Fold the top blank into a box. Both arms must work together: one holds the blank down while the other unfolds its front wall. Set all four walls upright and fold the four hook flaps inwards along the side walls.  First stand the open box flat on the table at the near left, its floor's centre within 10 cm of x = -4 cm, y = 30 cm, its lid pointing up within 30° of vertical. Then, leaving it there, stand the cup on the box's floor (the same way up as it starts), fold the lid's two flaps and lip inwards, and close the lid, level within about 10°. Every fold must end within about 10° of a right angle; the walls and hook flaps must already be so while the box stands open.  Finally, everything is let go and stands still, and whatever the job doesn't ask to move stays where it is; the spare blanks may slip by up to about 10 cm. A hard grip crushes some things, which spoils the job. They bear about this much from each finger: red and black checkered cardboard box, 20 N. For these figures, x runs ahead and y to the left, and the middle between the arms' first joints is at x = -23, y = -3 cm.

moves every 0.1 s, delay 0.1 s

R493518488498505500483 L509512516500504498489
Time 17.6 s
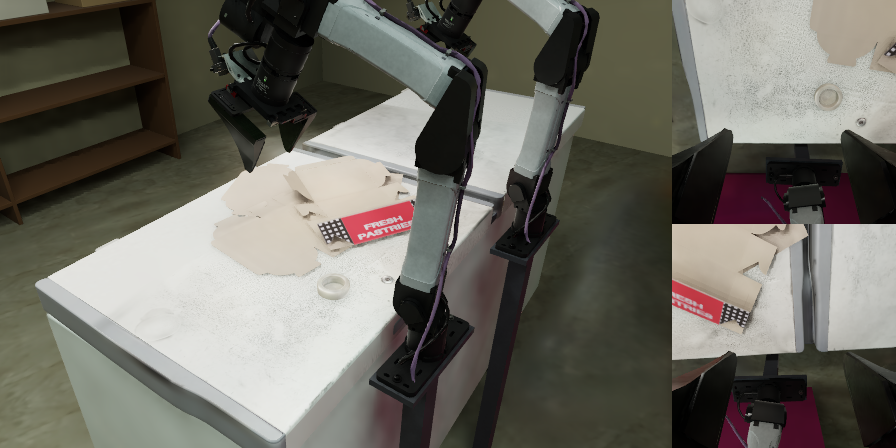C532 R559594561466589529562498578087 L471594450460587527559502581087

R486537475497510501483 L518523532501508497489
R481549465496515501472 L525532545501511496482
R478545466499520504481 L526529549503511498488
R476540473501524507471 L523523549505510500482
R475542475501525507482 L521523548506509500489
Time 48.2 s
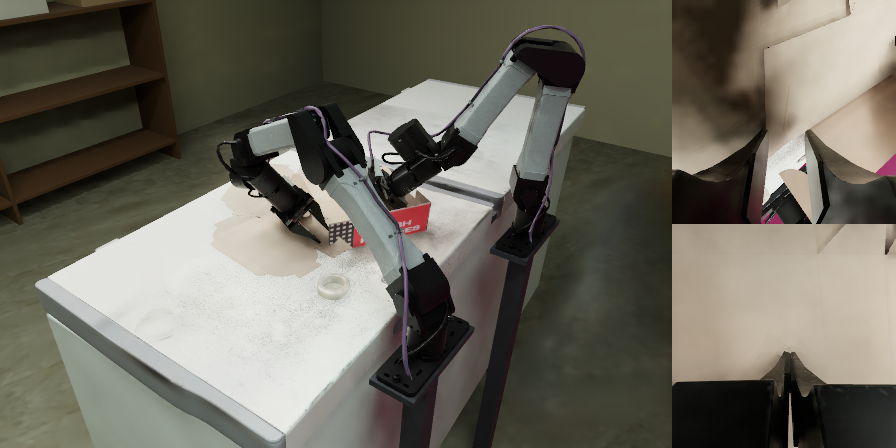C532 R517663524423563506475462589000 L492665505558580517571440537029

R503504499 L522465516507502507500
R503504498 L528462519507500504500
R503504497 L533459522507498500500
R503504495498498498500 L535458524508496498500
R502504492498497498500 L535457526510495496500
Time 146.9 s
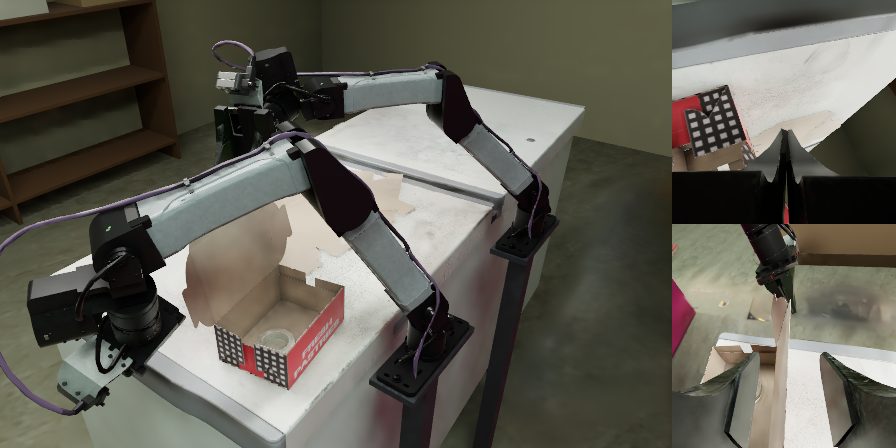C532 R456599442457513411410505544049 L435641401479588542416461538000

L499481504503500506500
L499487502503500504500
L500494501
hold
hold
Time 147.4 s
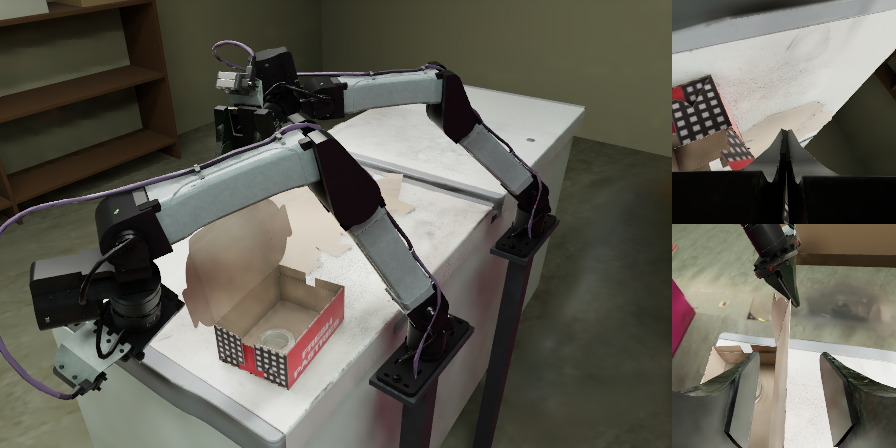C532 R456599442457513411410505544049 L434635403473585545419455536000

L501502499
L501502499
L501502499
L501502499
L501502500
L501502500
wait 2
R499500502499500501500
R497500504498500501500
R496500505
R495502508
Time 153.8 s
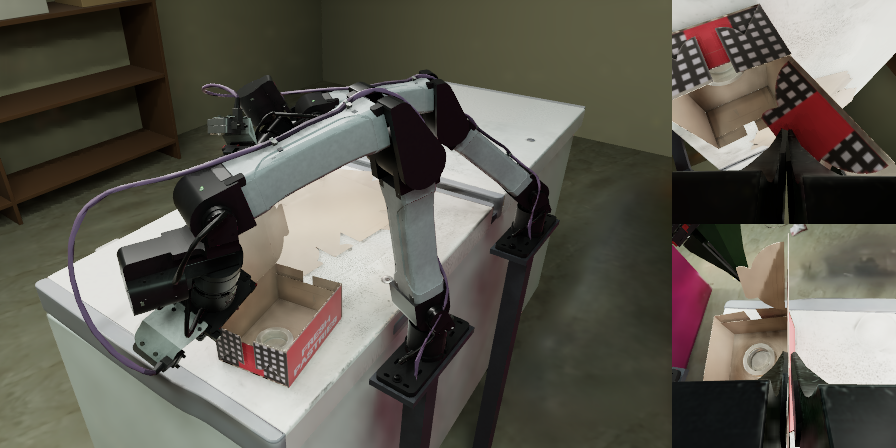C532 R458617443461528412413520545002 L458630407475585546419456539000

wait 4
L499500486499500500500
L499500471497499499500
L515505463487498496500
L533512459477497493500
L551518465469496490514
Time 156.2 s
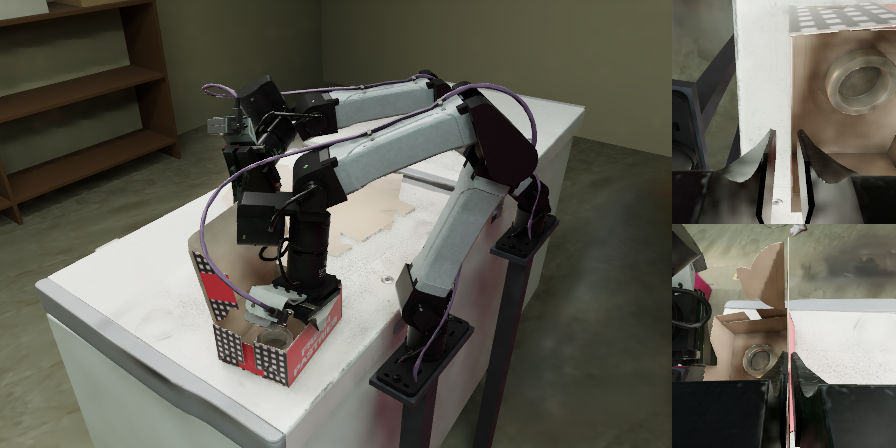C532 R458617443461528412413520545002 L489651414490598481412501548015

L496501492495498500493
L497501492496498500500
L498501493496499500500
L499501495
L500501497
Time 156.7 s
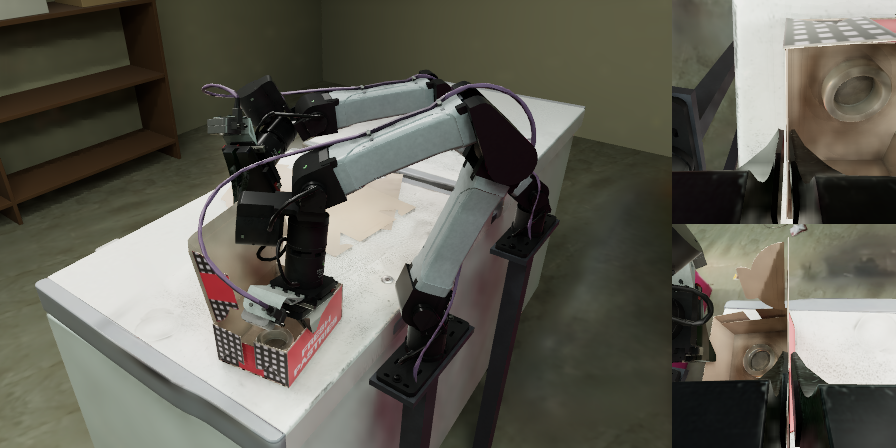C532 R458617443461528412413520545002 L488651413489597478412501547004

hold
R500501501501500501500 L500500500500500499496
R499504502503500502500
R501503502507499507500
R502503501511498512500
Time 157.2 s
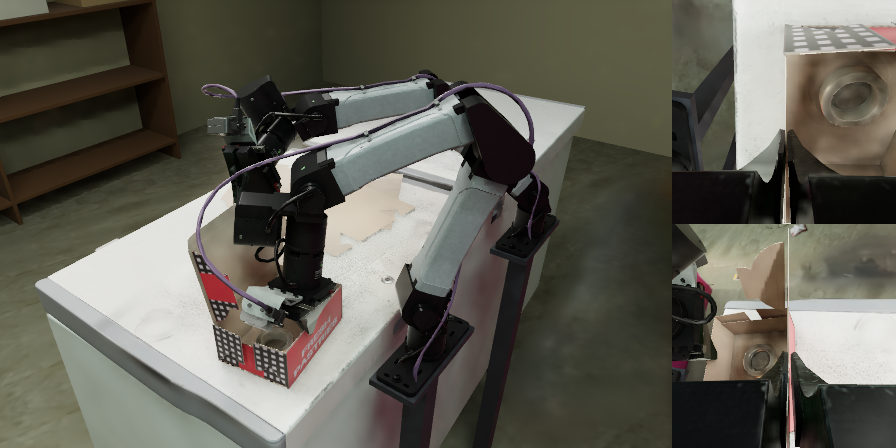C532 R458617443461528412413520545002 L487652412489597476411501546002

R502498499512499516500
R503493497511499518500 L502499500500500499505
R505492496510500518500
R505490496509501520500
R509493495508501517500
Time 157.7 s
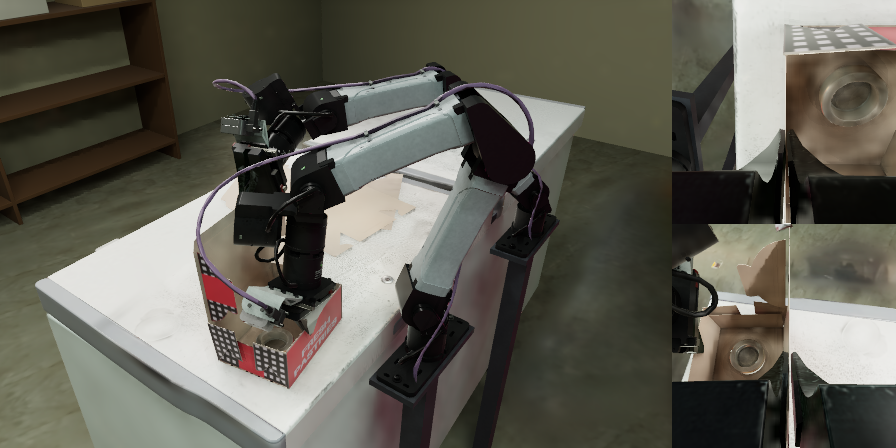C532 R461617441458531415411503545002 L487652412489597476411501546002

R512496495507500514500
R511498497505499507500
R510501499502499500500
R506501500501499498516
R505501500501499498516
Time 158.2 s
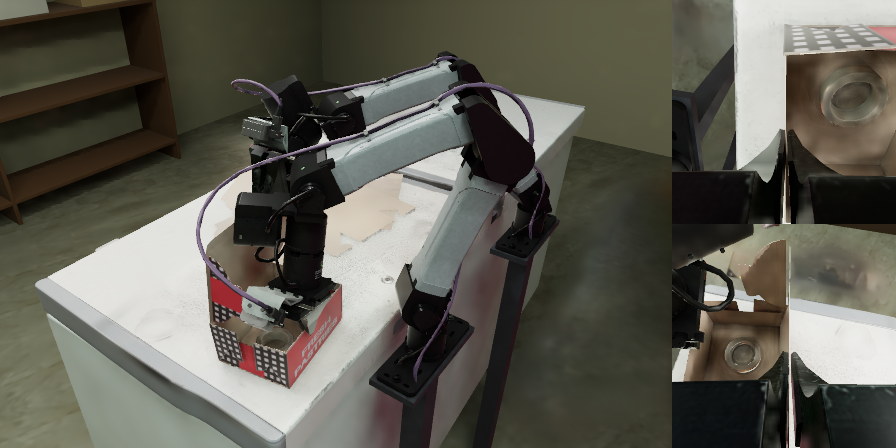C532 R465617439455531416411491544004 L487652412489597476411501546002

R505500500501499498512
R505500501
R504500501
R504499500
R502493499499498501500
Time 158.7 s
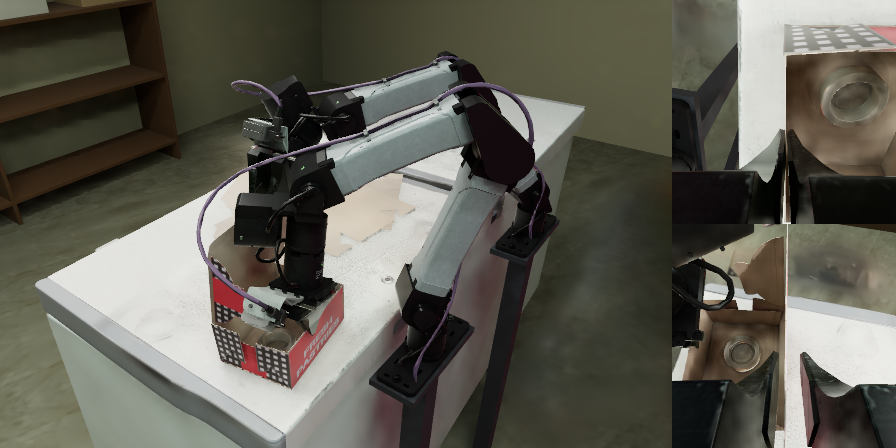C532 R465617439456532416411492544017 L488652412490597476411502546002

R500486496497498504500 L498499500
R500477498493497509500 L498499500
R501469501490496512500 L498499500
R503468505488496513500 L498500500
R503468508487497512500 L498500500
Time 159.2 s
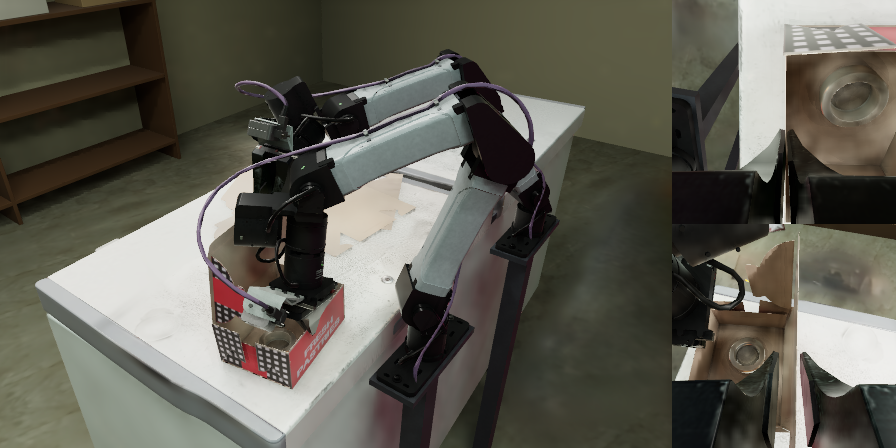C532 R467616438458528414410491542017 L488652412491597476411503546002

R502476514489499509500 L498500501
R503483515491500507500 L498500501
R501492512495501503500 L498500500
R500498508498501501500 L498500500
R498496504499501501495 L498500501
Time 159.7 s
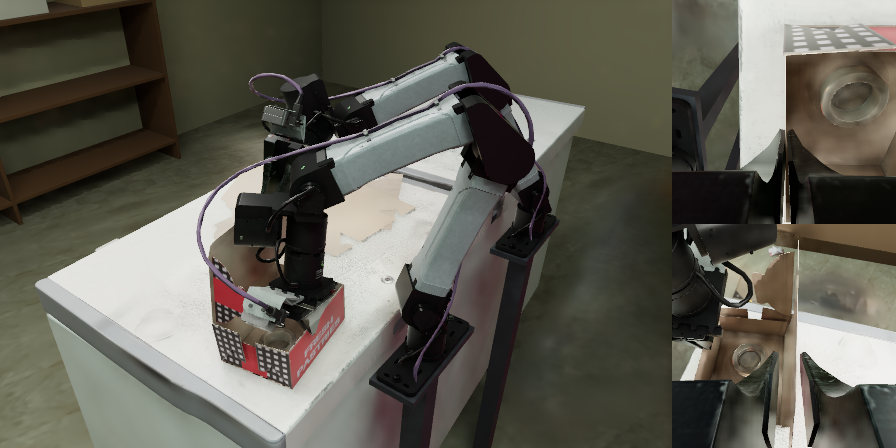C532 R470613443457519412410490542017 L488652412491597476411503546002

R498496503499501501495 L498500501
R498496504499501501492 L498500501
R498496503499501501494 L498500500
R498496503 L498500500
R498496503 L498500501
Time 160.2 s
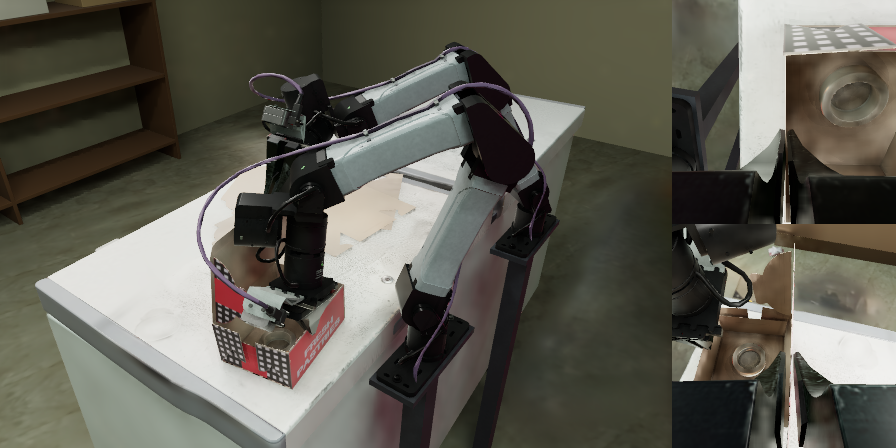C532 R470613443457519412410490542006 L488652412491597476411503546002

R498496503 L498500501
R498496503
R498497502
R498498501499500501495
R499499500499500501495
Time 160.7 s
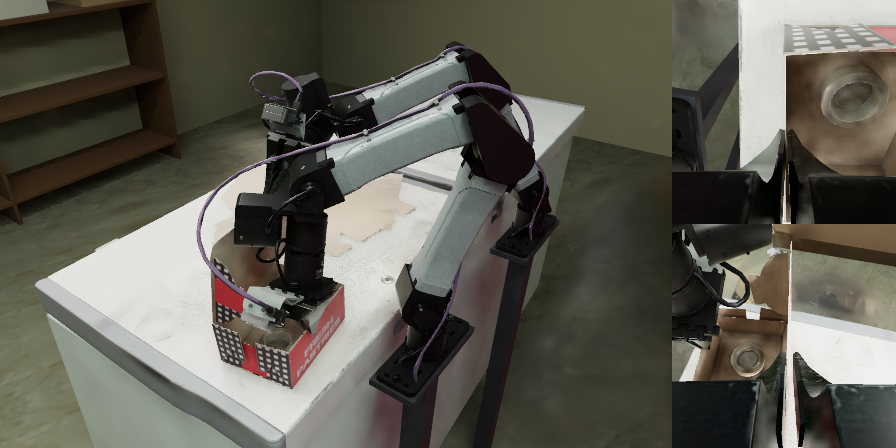C532 R469612444456518412410490543004 L488652412491597476411503546002

hold
hold
hold
R500499500500500500505
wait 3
R497496501504500510500
R494494502508501519500
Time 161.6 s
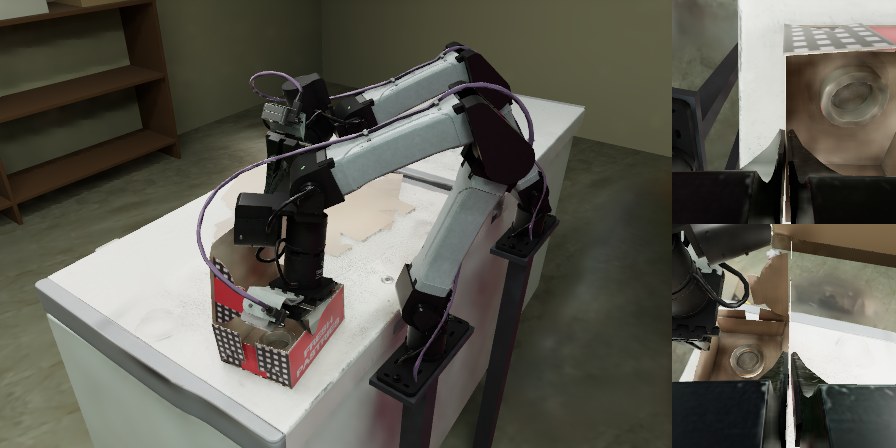C532 R469612444456517412410490543002 L488652412490597476411503546002

R495493501510501523500
R496492500511501524500
R498491499510501523500
R498491499510501523500
R499490498510501522500
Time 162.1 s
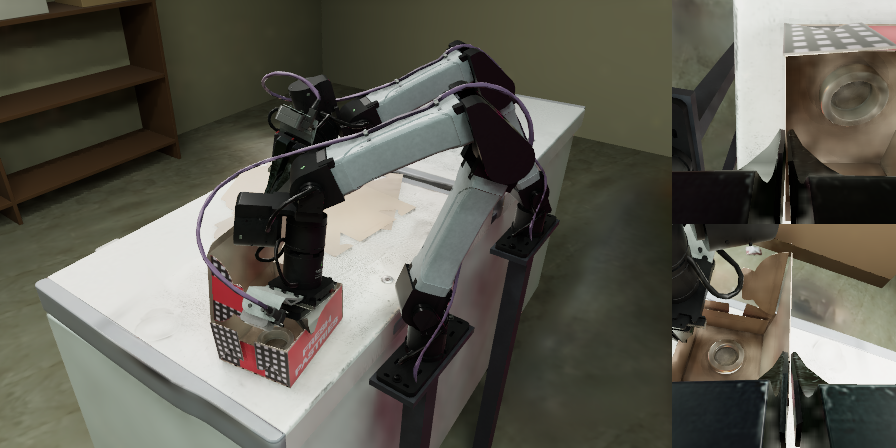C532 R469612444453517413414469541002 L488652412490597477411501546002

R498490498509501522500
R498489498509501522500
R499490498509501522500
R499489498509501522500
R499489498509502522500
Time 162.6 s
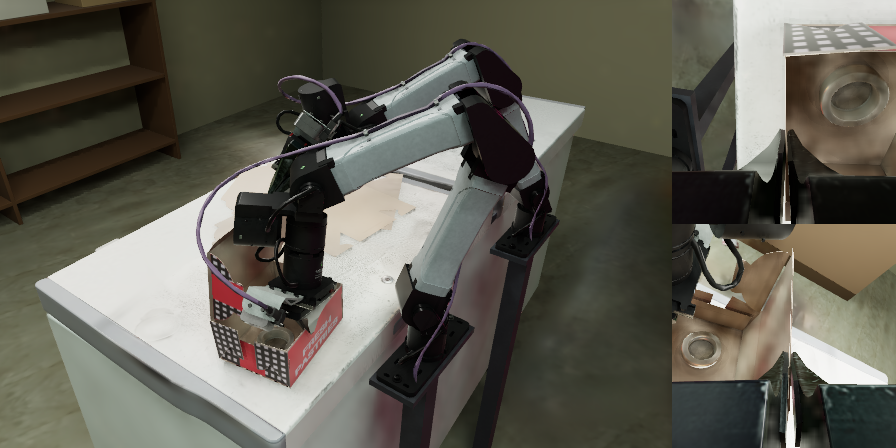C532 R470612444450515414422449536002 L488652412490597477411501546002

R499489498509502521500
R499489498509502521500
R499489499509501521500
R499490498508501521500
R499490498508501521500
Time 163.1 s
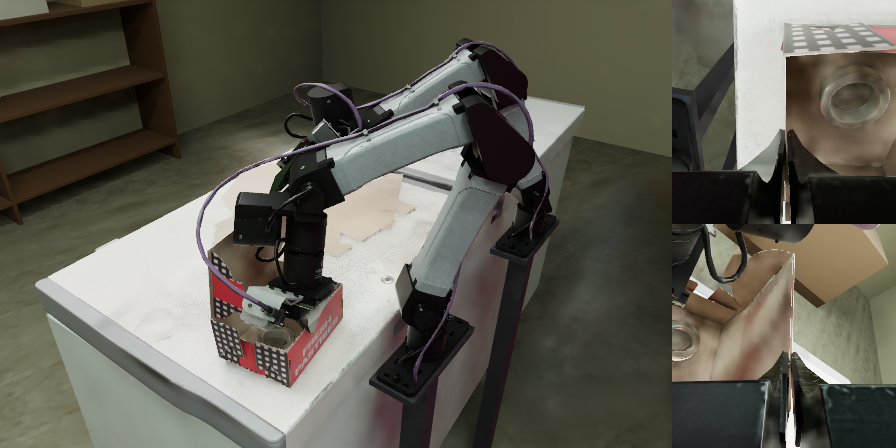C532 R471611443448513415433432530002 L488652412490597477411501546002

R499490498508502520500
R499490498508502520500
R499490499508502520500
R499490499508502520500
R499490499508502520500
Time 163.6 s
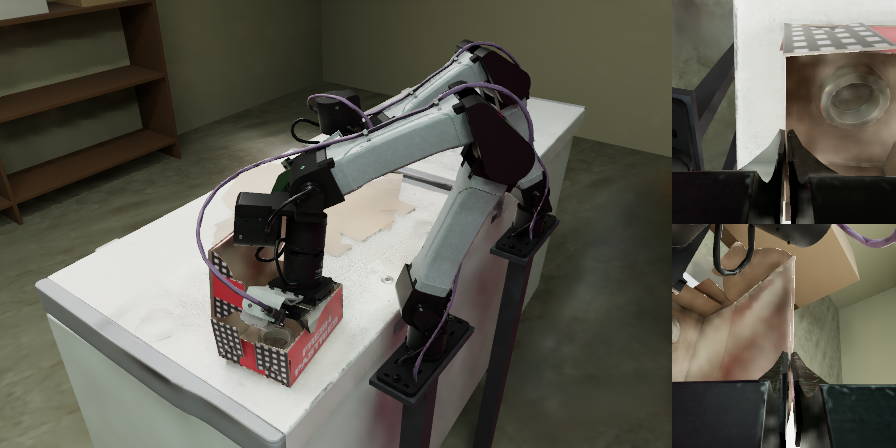C532 R472611443447510416446420524002 L488652412490597477411501546002

R499490499508502520500
R498490499508502520500
R498491499508503520500
R498491499508503520500
R498492500508503519500
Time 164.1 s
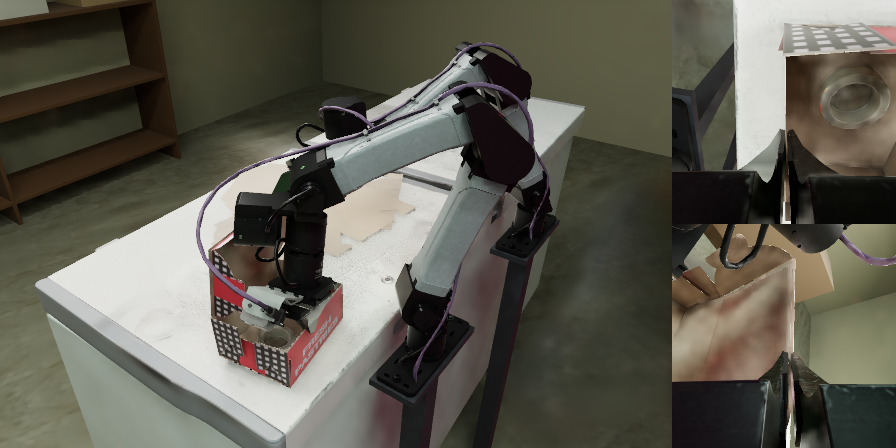C532 R472612443446508416460410517002 L488652412490597477411501546002

R498492500507503519500
R498492500507503519500
R497493500507503519500
R497494500507504518500
R497496499507504517500
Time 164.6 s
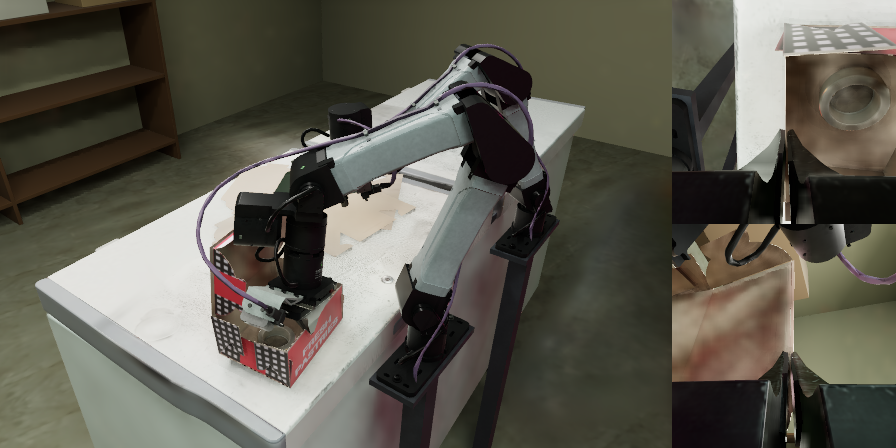C532 R473611442446504416476403510002 L488652412490597477411502546002

R496499499507504517500
R495500500508504517500
R495502500508504516500
R495505500508504516500
R495508500508504515500
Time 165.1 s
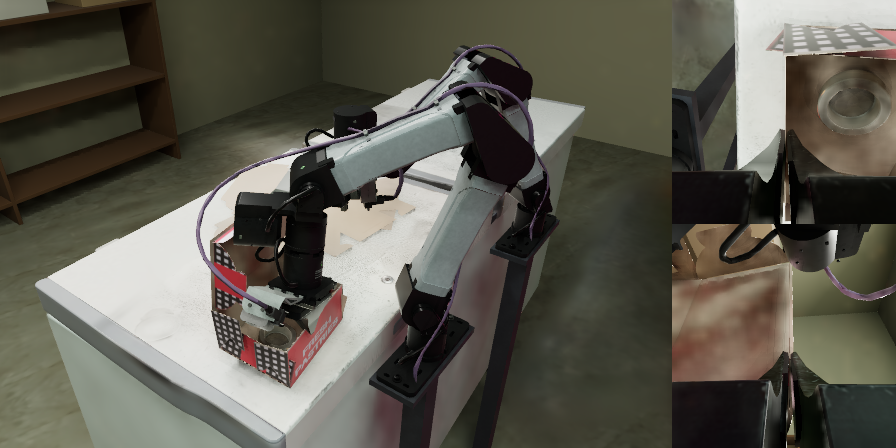C532 R474608442447500415493400504002 L488652412490597477411502546002

R494510501507504515500
R493511500507504514500
R493512499507504514500
R493515500507504512500
R493518500506504510500
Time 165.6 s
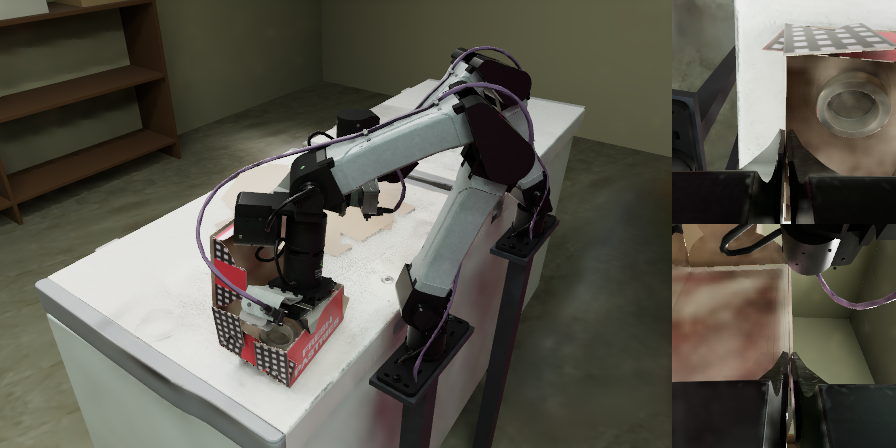C532 R475608442446498416508400497002 L488651412490597476412502547002

R492520500505504505500
R492522500503504501500
R492520500502504500514
R492520500502504500512
R492522500502504500517
